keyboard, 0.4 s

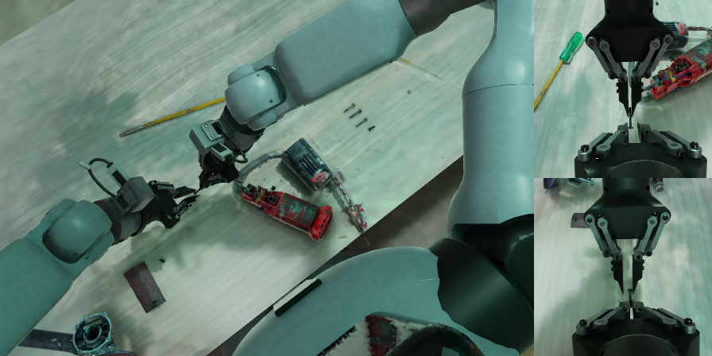R -130 929 192, -40 87 -30, -59 0 81, 4. L -146 929 177, 46 82 35, 60 0 -80, 14. Camera 1011, 0 98 22, 100 0 0

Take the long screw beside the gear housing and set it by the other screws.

R> d10 r1 w8 x4 L> a3 r5 s3 z4
